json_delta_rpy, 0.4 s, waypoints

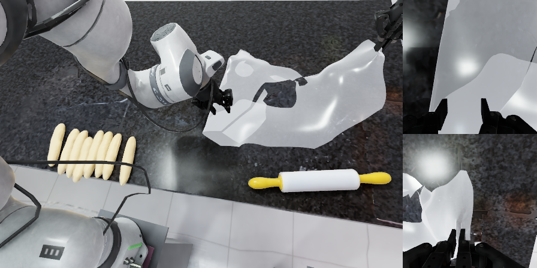R 671 -316 187, -21 14 -97, 4 -99 -16, 9. L 483 107 30, 3 -34 -94, 10 -93 34, 50. Camera 78 -15 717, 39 22 -89, 24 -96 -13

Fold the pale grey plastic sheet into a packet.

{"right": {"position": {"x": 9.2, "y": 61.2, "z": 40.7}, "rotation": {"roll": 6.5, "pitch": 3.5, "yaw": -7.6}, "grip": 0.00}}
